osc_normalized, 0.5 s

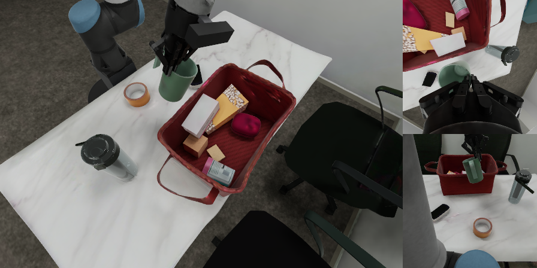R 482 -20 283, -26 -28 -92, -11 -94 32, 5. Camera 770 -222 603, -31 33 -89, 74 67 -1

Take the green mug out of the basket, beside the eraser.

[-0.427, 0.075, -0.524, 0.249, -0.240, -0.006, 1.00]
